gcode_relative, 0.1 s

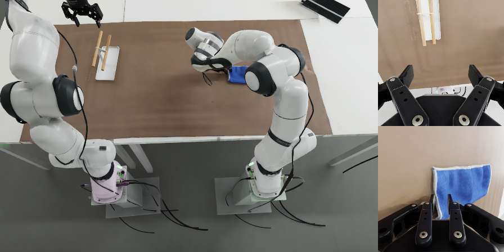R 525 -256 30, -6 -63 -77, -7 -77 63, 27. L 521 395 377, -5 -1 -100, -11 -99 2, 89. Camera -309 -11 1167, 40 -1 -91, -3 -100 0

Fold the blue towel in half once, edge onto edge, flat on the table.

T1 G91 G1 X0.3 Y-0.3 Z-2.3 A0.0 B0.0 C0.0 S27.3
